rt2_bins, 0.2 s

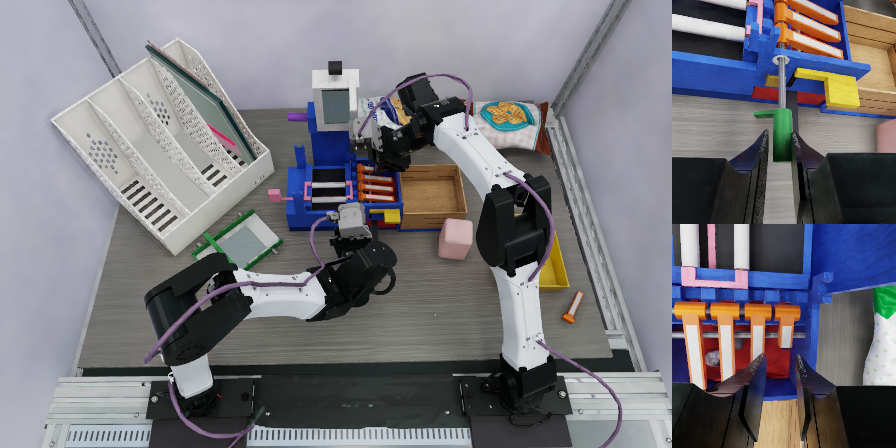R 477 -59 132, 14 65 -75, 98 2 20, 22. L 307 -21 108, 94 -9 -34, 0 -96 27, 15. Camera -140 21 964, 49 2 -87, -1 -100 -2

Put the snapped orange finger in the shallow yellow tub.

0 128 128 127 127 128 127 190 128 128 128 128 128 128 255
